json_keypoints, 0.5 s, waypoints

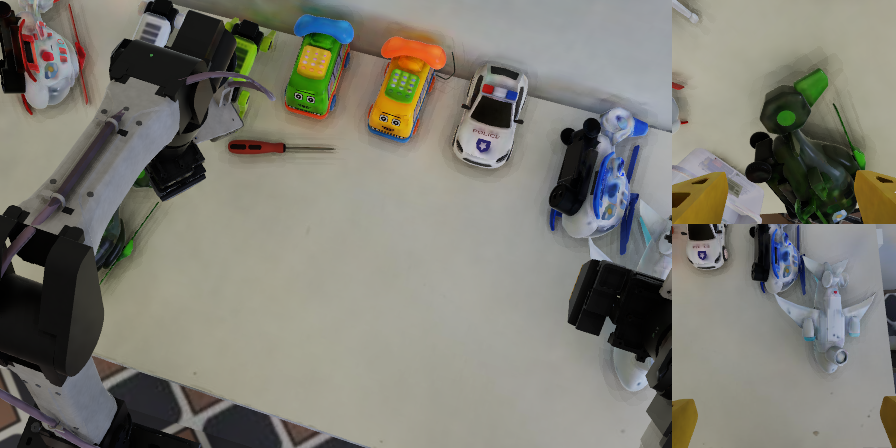R 272 -274 325, 48 0 -88, -2 -100 -2, 94. L 341 275 124, 0 36 -93, -63 -72 -28, 63. Camera 42 -46 1061, 28 9 -95, 29 -96 0
{"right": {"points": [214.5, -274.6, 429.7, 273.8, -217.4, 325.5, 271.1, -331.3, 323.8]}, "left": {"points": [341.2, 231.8, 235.5, 315.1, 245.1, 111.9, 367.8, 305.3, 135.4]}}

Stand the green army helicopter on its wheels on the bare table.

{"left": {"points": [350.0, 234.2, 160.6, 310.2, 274.6, 47.0, 375.9, 319.4, 70.1]}}
